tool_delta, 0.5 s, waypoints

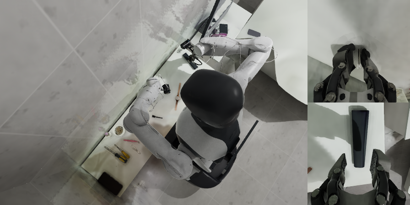R 288 1326 631, -11 98 14, 78 0 62, 52. L -3 1371 350, 0 100 0, 20 0 -98, 11. Camera 1383, 0 98 22, 100 0 0

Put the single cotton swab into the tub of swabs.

R500500500500500500501 L499501481500500500489
